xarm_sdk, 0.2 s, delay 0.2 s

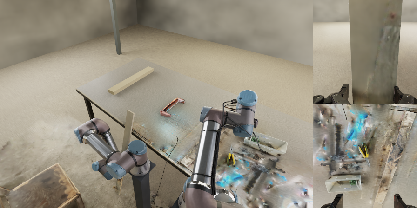R 373 -261 477, 49 0 -87, -2 100 -1, 87. L 137 555 -270, 88 -8 -46, -9 -100 0, 75. Camera -516 -347 1220, 62 48 -62, 61 -79 0
right.set_servo_cartesian([372.8, -260.7, 477.5, -179.4, 29.2, -178.5])
right.set_gripper_position(849)
left.set_servo_cartesian([137.3, 555.1, -270.1, 179.7, -62.6, -4.6])
left.set_gripper_position(731)

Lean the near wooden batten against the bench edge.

right.set_gripper_position(850)
left.set_servo_cartesian([144.9, 554.6, -280.7, 179.6, -62.5, -4.7])
left.set_gripper_position(850)
